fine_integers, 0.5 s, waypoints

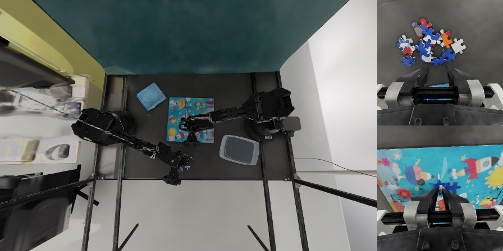R -21 -17 22, 0 -1 -100, 4 100 -1, 5. L -196 68 35, 2 4 -100, 22 97 5, 34. Camera -156 -10 807, 20 2 -98, 0 -100 -2
-2137,-1742,2163,-654,-31369,128,472,-19641,6773,3478,3494,31047,681,3403

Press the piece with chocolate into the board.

-2138,-1789,2126,-688,-31332,66,304,-19843,5974,5078,3484,31220,39,3280
